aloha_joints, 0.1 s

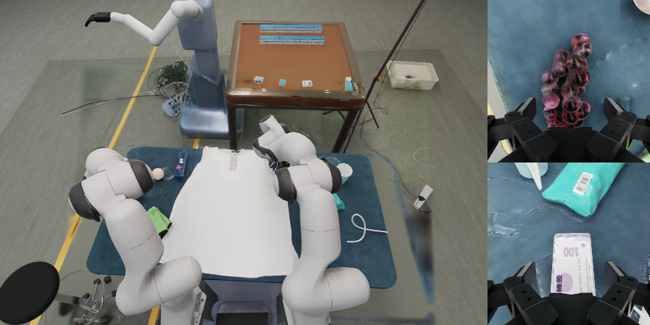R joints 8 53 3 -78 -29 103 100, 631 -250 34, -32 -51 -80, -85 53 0, 85. L joints 23 33 13 -115 -11 146 13, 476 607 36, -2 0 -100, -25 -97 1, 85. Camera -118 -31 1212, 55 4 -83, 3 -100 -2
[0.410, 0.583, 0.226, -2.013, -0.200, 2.551, 0.233, 1.00, 0.135, 0.932, 0.046, -1.354, -0.511, 1.791, 1.749, 1.00]

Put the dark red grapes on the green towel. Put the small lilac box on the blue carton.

[0.433, 0.610, 0.204, -1.998, -0.219, 2.581, 0.270, 1.00, 0.118, 0.906, 0.051, -1.410, -0.508, 1.841, 1.754, 1.00]
